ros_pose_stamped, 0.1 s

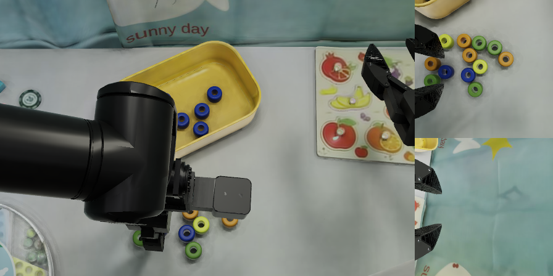R 511 -206 226, 94 7 -34, 8 -100 0, 49. L 325 145 45, 0 0 -100, -99 17 0, 42. Camera 141 85 859, 37 -3 -93, -8 -100 0
right_pose: {position: {x: 0.5108, y: -0.2064, z: 0.2258}, orientation: {x: -0.819, y: -0.033, z: -0.572, w: 0.021}}
right_gripper: {position: 0.0495}
left_pose: {position: {x: 0.3247, y: 0.1452, z: 0.0453}, orientation: {x: 0.645, y: -0.764, z: 0.001, w: 0.001}}
left_gripper: {position: 0.0421}

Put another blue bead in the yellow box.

right_pose: {position: {x: 0.5109, y: -0.2065, z: 0.2259}, orientation: {x: -0.819, y: -0.033, z: -0.572, w: 0.022}}
right_gripper: {position: 0.0496}
left_pose: {position: {x: 0.3245, y: 0.1470, z: 0.0442}, orientation: {x: 0.644, y: -0.765, z: -0.002, w: 0.000}}
left_gripper: {position: 0.0422}
